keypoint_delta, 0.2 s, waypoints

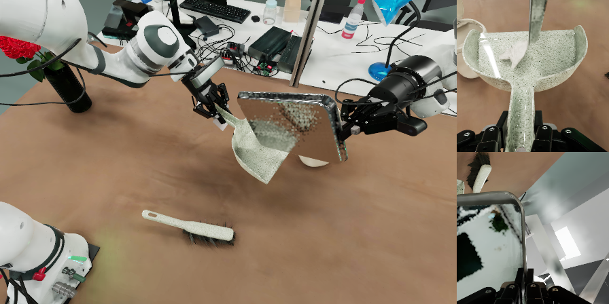R 238 411 321, -79 26 -55, 43 -41 -81, 6. L -13 596 534, 60 67 -44, -59 1 -81, 29. Camera 798, 0 83 56, 100 0 0

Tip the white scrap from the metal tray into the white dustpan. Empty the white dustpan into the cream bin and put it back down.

R512507514498475494493477505 L500500500517500523483500477
